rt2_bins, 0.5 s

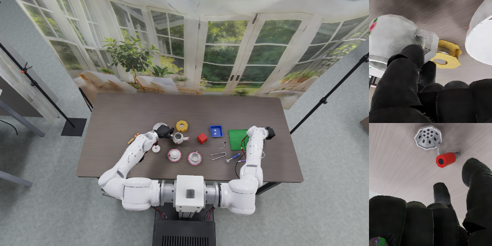R 528 -580 55, 50 2 -86, -4 100 0, 30, tips 8 -121 196, 12 -165 192, -3 -123 118, 10 -123 107, 24 -121 99. L 483 119 94, -9 -67 -73, 99 -14 1, 8, tips -13 131 192, -16 148 189, -28 122 116, -12 121 111, 6 120 103. Camera -155 36 1408, 49 -1 -87, 2 -100 2

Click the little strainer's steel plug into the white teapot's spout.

0 128 128 128 127 128 128 168 128 128 128 128 128 128 128 128 128 128 128 128 128 128 128 127 126 120 124 130 128 255 128 128 128 128 128 128 128 128 128 128 128 128 128 128 128
